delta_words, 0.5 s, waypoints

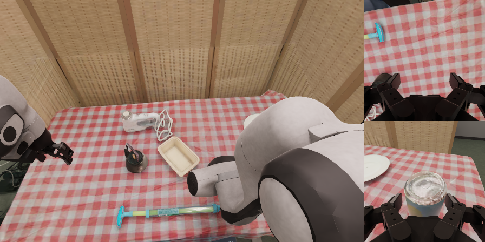R 302 736 335, 82 49 28, 33 -1 -94, 73. L -409 582 324, 0 100 0, -99 0 10, 85. Camera 834, 0 76 65, 100 0 0

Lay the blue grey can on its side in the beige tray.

R right 1 down 4 tipleft 1 close 63 L right 0 close 1
